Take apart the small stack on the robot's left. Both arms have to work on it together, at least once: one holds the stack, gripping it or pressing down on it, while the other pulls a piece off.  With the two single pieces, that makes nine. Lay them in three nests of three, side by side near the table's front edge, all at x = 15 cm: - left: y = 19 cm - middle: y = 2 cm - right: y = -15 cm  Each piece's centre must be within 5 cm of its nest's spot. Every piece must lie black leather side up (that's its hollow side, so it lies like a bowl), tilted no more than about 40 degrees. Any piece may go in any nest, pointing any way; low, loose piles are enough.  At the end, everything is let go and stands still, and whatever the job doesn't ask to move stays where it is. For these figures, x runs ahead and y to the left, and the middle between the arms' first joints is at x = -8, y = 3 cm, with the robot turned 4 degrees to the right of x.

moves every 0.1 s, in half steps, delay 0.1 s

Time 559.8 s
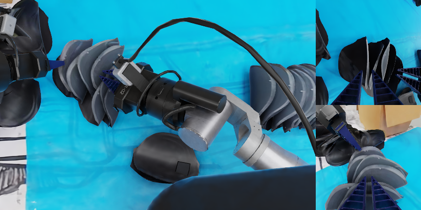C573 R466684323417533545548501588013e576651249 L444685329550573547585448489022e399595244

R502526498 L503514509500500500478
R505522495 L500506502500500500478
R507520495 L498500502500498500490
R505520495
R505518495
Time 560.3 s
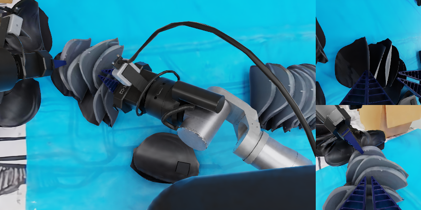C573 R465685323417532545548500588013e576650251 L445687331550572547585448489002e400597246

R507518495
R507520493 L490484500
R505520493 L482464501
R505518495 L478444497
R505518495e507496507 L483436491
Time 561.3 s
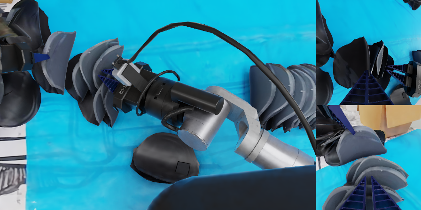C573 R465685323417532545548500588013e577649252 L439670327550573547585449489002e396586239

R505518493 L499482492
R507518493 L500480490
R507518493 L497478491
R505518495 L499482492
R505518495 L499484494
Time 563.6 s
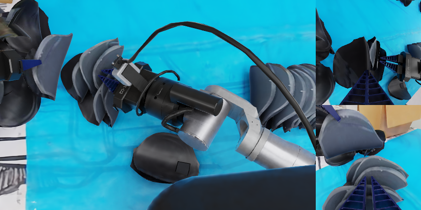C573 R465685323417532545548500588013e579649253 L439663319553570547584453474002e393580230

R525500484490504498500 L511502445523530510498
R542482476484510498500e530512466 L513500445523528508498
R551468473480516499518 L511502443521528507498
R547452473479518503518 L511502445521530509498
R546458477475522504510 L511502445521530509498
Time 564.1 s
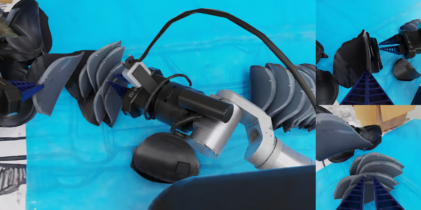C573 R475681318422540548556511582029e582651246 L442663305561565546576470442002e391577221

R540466478471524504500 L511500445521530507498
R538474480469524503500 L511502445521530507498
R535476481471526504500 L513504445521528509498
R537478482471526504500 L520506448521528509498
R536478479471526504500e504498503 L526506451521530507498
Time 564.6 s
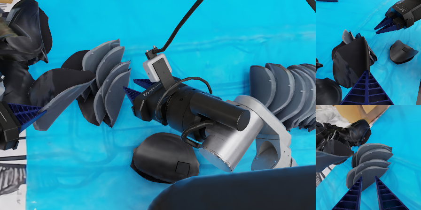C573 R485676312433553552572533561030e580654238 L446663291568561541558490419002e391574215

R537478482471526504500e508494515 L533510455521530507498
R535478481473522502500 L539514456521530507498
R528480486478520501500 L547518459521530509498
R520482491484516501500 L554520462521528509498
R509488495491508503500e517490523 L562522465521530507498
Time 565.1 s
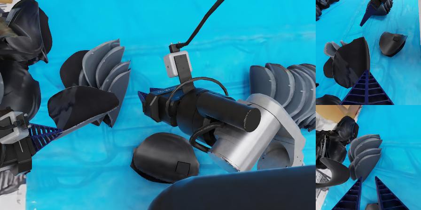C573 R493672308442564551582545536030e580654239 L456666281573559534533513407002e391575214

R502494498e528488527 L564524465521530507498
L563524469521528507498
L566524468519528507498
L566522468519528507498
Re514492514 L567520470521530507498
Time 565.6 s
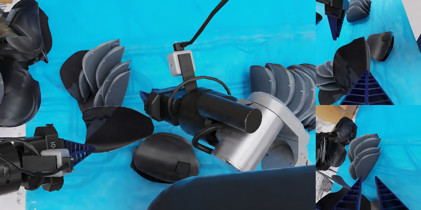C573 R494672308442564551582546535030e582652242 L472672273576559526506533406002e390582218

Re518490517 L565520472523530508498
L565520472521528507498
L565524472519528507498
L565526472519528507498
L554538478515522506498
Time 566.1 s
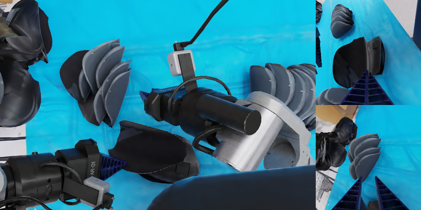C573 R494671308442564551582546535030e584651244 L488679267577561518480551416002e392590228

L547548481512518504498
L534554489508510503498
Re511494510 L525554494506506503498
R500500502500500500534e508494511 L519548495504504503498
R498500502498502500534 L515542494502504502498
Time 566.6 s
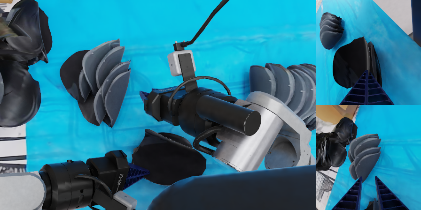C573 R494671308442564551582546535042e585651245 L498690264578561515471556423002e397598240

R496502499496504499522 L505526495500502502514
R500500500500500500500 L500500500500500500514
R500500500500500500500 L500500500500500500511
hold
hold
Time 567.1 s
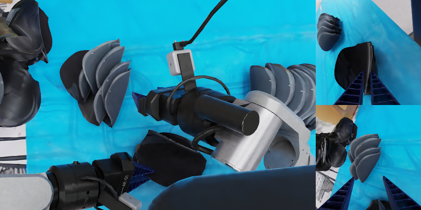C573 R493671308443565551582547533064e584651246 L499691264578561514470556423015e398600241

hold
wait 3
R498500500498502500500 L484488498
L469476493
R494500501496504501500 L456466495498496500540
R494502501492506501500 L450462498494494497540
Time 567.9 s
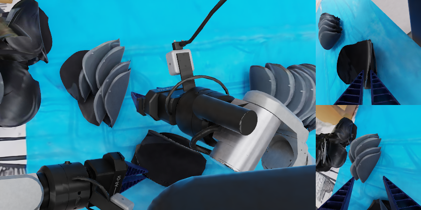C573 R492671308444565550582547531064e582651247 L493687263578561515470556422028e395597235

R492502501490508500500e489494521 L447466516488486496531
R492502501490508500500e490492525 L447472530484478496511
R490502498490508498500 L449476539483474495500
R488502500488510498500 L447478538481472495500
R484502500488510500500 L447478540481472495500
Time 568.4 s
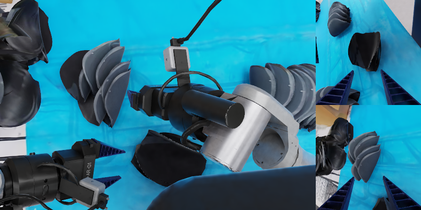C573 R490671308448570548584550519064e578650251 L480680270577560520488545411059e391591222

R486502500488510502500e487488528 L445478540481474495500
R488502500488510500500e492482535 L445478540481474495500
R490502502488510498500 L445480540480474497500
R486502500486510500500 L447480540480472497500
R486502500486510502500e487482530 L449476543481472495500
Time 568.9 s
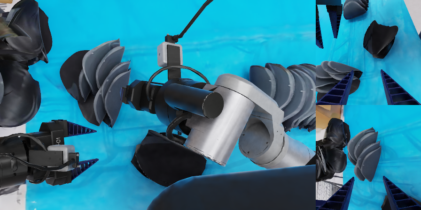C573 R486671308452575545585552505064e573647257 L466675279574562527513527404059e390585219

R486502500486510500500e496478536 L453480543479472495500
R490502502488510498500 L454484546479472495500
R488502500488510500500 L463490545479472495500
R486502500488510500500e491478529 L471494546479470495500
R486502500486510500500e498472538 L483498546479472495500
